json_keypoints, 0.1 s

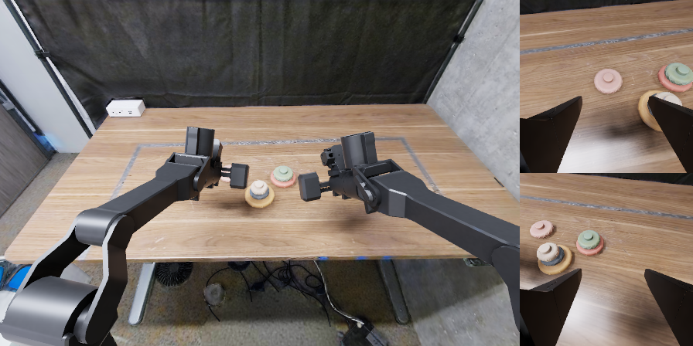R 444 -134 143, 73 17 -67, 21 -98 -1, 75. L 497 149 126, 73 -12 -67, -18 -98 -1, 78. Camera 15 40 622, 69 -1 -72, -2 -100 -1
{"right": {"points": [356.7, -154.2, 222.9, 433.7, -87.5, 143.5, 454.0, -180.8, 142.2]}, "left": {"points": [409.3, 163.8, 206.2, 488.9, 100.9, 125.6, 506.0, 197.0, 126.7]}}

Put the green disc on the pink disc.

{"right": {"points": [334.5, -201.3, 222.8, 418.5, -142.1, 144.6, 430.4, -236.6, 143.8]}, "left": {"points": [435.0, 110.4, 197.2, 506.0, 37.2, 114.8, 534.1, 138.6, 116.2]}}
